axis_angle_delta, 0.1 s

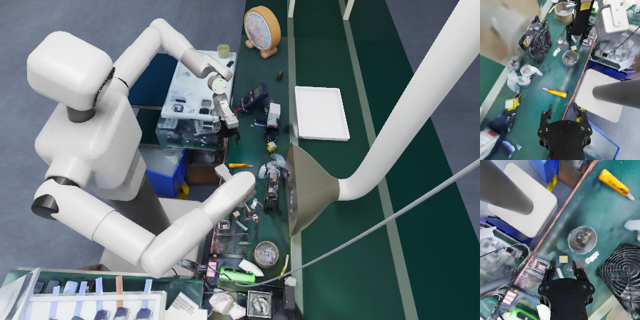R 433 -48 45, -10 14 -98, 81 59 0, 41. L 384 215 125, 22 -45 -87, -90 -44 0, 57. Camera 488 -525 1099, -5 56 -83, 100 8 0

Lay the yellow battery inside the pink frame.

right position: 0.1 0.0 -0.1; rotation: -0.14 -0.85 -0.51 0.2; gripper: 4.0
left position: 0.0 0.0 0.0; rotation: 0.62 0.70 0.35 0.1; gripper: 5.7
